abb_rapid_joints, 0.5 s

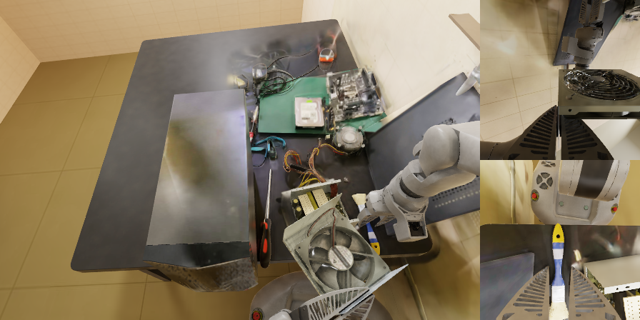R joints 44 25 168 -64 17 50 -11, 541 -86 17, 3 7 -100, -13 99 6, 36. L joints 126 63 2 -131 143 44 14, 314 42 295, 56 -78 29, 81 59 0, 4. Camera 258 188 768, 54 14 -83, 10 -99 -10
T_ROB_R: MoveAbsJ [44.1,24.6,168.5,-63.9,17.2,49.8,-10.9], vmax, fine, tool0;
T_ROB_R: g_MoveTo 35.7;
T_ROB_L: MoveAbsJ [125.5,63.0,1.5,-131.2,142.7,44.0,14.3], vmax, fine, tool0;
T_ROB_L: g_MoveTo 4.4;

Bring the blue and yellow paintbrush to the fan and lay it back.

T_ROB_R: MoveAbsJ [44.1,24.5,168.5,-64.4,17.0,49.4,-11.2], vmax, fine, tool0;
T_ROB_R: g_MoveTo 11.6;
T_ROB_L: g_MoveTo 0.0;
